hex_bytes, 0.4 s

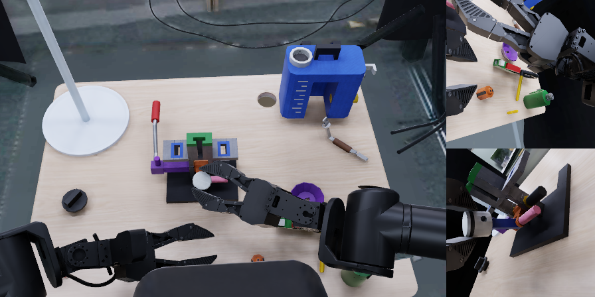R -39 785 421, -77 37 52, -34 45 -83, 38. L -31 812 295, 83 48 29, 15 32 -94, 33. Camera 906, 0 84 54, 100 0 0

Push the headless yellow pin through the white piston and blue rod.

800800800800800800FFF90A94E9927FE7E26ABB04
